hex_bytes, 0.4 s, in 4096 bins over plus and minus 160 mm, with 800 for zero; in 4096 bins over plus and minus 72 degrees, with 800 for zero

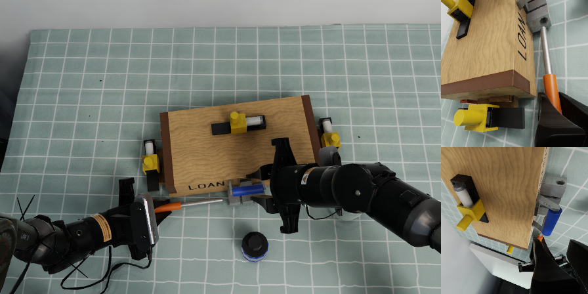R 41 730 228, -54 81 24, 11 35 -93, 29. L -131 827 218, 64 62 44, 11 50 -86, 14. Camera 849, -3 93 38, 100 3 0

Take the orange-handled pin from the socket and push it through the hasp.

80D7FB7FA800800800B1C800800800800800800FFF
